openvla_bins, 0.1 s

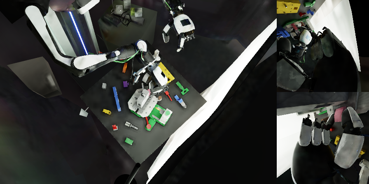R 54 -1 1230, -14 45 88, -83 -54 14, 18, tips 38 95 67, 39 50 73, 22 74 5, 36 74 -9, 47 74 -25. L 171 -236 1208, -57 78 26, 67 62 -40, 61, tips 43 -115 77, 41 -28 81, 28 -73 16, 41 -70 3, 56 -67 -11. Camera 1244, 0 -27 -96

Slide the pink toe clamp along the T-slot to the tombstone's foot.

133 120 131 132 128 122 0 128 128 128 128 128 128 128 128 128 128 128 128 128 128 128 128 128 128 128 128 128 159 128 128 128 128 128 128 128 128 128 128 128 128 128 128 128
